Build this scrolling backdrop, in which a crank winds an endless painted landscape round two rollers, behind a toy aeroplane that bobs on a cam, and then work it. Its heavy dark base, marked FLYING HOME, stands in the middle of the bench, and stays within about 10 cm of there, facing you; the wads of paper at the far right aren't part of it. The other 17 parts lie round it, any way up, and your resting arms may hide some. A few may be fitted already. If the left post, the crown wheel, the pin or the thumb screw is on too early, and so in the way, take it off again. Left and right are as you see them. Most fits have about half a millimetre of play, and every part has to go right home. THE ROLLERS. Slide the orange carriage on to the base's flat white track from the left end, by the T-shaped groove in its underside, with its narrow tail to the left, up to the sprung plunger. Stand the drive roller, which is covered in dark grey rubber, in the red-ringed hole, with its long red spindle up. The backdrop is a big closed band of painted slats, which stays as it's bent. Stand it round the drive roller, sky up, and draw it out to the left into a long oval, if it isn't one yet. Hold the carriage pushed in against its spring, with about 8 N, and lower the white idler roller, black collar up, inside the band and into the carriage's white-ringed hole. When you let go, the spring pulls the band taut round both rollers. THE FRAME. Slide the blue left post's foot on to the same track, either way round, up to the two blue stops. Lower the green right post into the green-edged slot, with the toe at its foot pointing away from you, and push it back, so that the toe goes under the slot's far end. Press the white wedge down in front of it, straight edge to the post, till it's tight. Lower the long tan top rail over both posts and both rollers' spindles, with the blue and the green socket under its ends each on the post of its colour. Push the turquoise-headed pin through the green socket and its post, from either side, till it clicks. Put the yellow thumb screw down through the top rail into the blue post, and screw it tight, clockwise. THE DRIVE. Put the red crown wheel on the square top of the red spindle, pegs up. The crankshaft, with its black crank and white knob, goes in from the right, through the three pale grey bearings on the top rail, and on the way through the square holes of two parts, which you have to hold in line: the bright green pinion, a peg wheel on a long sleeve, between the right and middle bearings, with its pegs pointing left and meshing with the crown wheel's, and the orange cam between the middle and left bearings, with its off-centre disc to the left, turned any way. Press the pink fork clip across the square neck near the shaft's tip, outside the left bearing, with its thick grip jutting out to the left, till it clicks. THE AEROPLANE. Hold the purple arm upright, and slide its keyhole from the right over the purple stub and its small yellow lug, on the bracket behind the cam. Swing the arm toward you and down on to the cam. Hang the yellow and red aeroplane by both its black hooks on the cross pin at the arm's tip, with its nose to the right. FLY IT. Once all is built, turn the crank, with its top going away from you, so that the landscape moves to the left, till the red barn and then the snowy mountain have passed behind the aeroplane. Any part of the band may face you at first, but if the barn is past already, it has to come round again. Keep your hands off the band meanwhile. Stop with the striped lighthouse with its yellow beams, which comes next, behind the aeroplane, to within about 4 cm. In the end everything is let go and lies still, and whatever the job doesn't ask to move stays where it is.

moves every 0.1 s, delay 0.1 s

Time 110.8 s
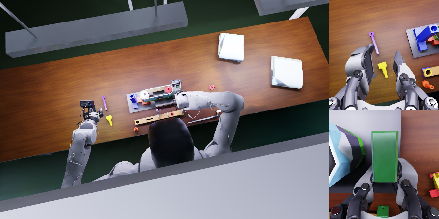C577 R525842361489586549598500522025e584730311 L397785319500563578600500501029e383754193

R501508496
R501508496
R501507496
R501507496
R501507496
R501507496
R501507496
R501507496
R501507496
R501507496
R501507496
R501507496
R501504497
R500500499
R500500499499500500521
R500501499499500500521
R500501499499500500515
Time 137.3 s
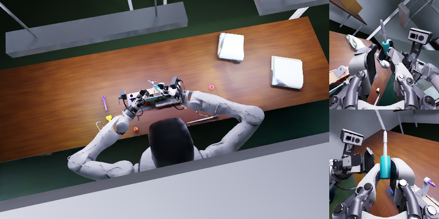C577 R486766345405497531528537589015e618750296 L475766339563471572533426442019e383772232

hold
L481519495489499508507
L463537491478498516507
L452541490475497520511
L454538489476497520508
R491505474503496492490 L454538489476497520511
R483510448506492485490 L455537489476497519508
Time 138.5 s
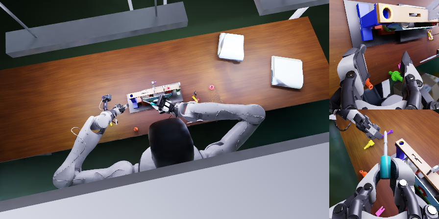C577 R481779322412538527532507594015e616743297 L431809327540574555583446513053e377753219

R544513521500521481490 L457537492476497518500
R555515526494525485490 L457538491475498518500e506521536
R558517524491525489490 L458539491475498517500e509519540
R543533521494525499490e512522493 L460538492476496516500
R527548518498525506490e503538504 L460537491476497517500
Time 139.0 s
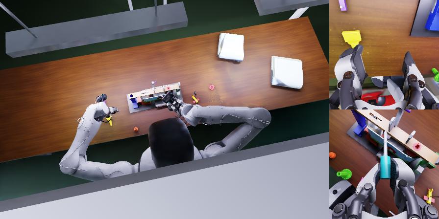C577 R505788333443562554568498573015e618739294 L407830320507599515594488533059e380760235

R524565507499524507490 L468529493481498514500
R527567506502525507490 L476523495485498511500
R537564507504526503490 L488512498492499506500e506492518
R551562517509531499490e455495535 L498503500e501487508
R558560523510531495490e461507530 L498498501
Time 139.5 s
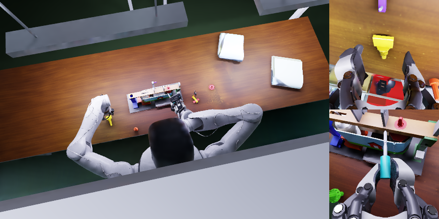C577 R512808336454556569586510550015e615746298 L395842317488599488592515535059e385762250

R558555524510528493490e467515525 L498499500
R545541516507519492490e477513517
R527525507504510494490e487509509 Le499494501
R507510500 Le499494501
R501502500
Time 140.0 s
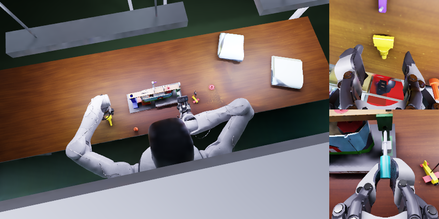C577 R528825344480550584597503522015e605749306 L395842317488599488592516535059e385759251

R501502500
hold
hold
hold
hold
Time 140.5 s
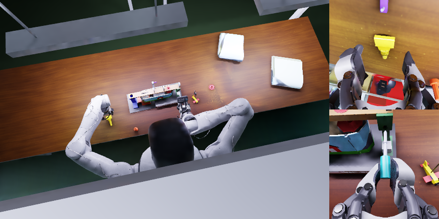C577 R528825344480550584597503522015e605749306 L394842317488599488592516535059e385759251

hold
R499500503
R497500506
R497499508e487484506
R497498509e484479507
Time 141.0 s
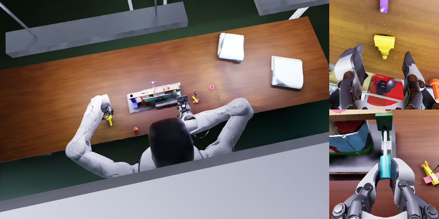C577 R528826345480551584598503521015e603748307 L394842317488599488592516535059e385759251

R498496508
R498498507
R498499507e487484504
R499500506e483481505
R499499504
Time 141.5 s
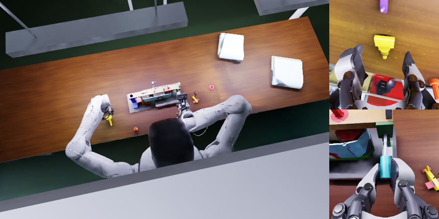C577 R527826348480550584598503522015e598742309 L394842317488599488592516535059e385758251

hold
hold
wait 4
R500500503
R499500506
R499499506e488487502
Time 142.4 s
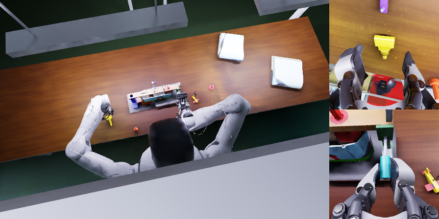C577 R527826350480550584598503522015e595739310 L394842317488599488592516535059e385758251

R499500506e485485502
R499500507
R499500506
R499500503
Re495495500
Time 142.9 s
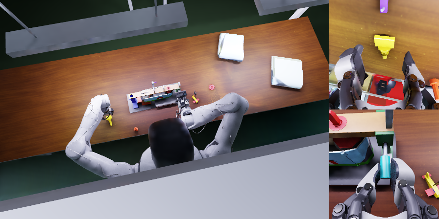C577 R526825353480550584598502522015e591735310 L394842317488599488592516535059e385758251

Re495495500
hold
hold
R500500504
R499500508
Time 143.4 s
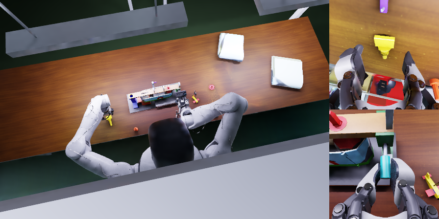C577 R526826353480550584598503522015e589734311 L394842317488599488592516535059e385758251

R498500509
R498500508e492492500
R499500506e491492500
R499499506
R499499507
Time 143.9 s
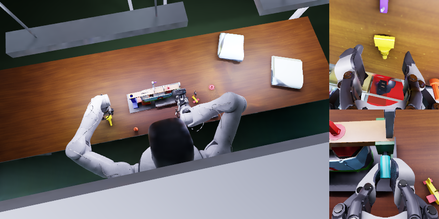C577 R525826357480550584598503522015e587732311 L394842317488599488592516535059e385758251

R499500506
R499500503
hold
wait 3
L498510499503501494500
L496521497505503488500
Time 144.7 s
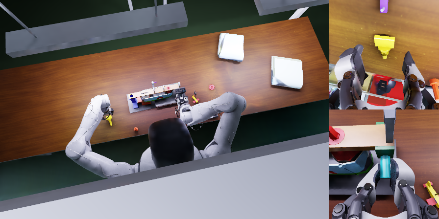C577 R525825358480550584598502522015e586731311 L395842318489599489593514534059e385759250

L494525493503501490500
L496523494502500494500
L500521497501500497500
L500519497
L502511499499501499464
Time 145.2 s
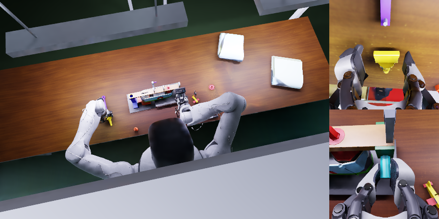C577 R525825358480550584598502522015e586731311 L392853316501600495594501533059e383763246

L503504499499501499464e501498504
L502501500500500500477
L501501500500500501482
L501501500500501500482
L501501499500501500482
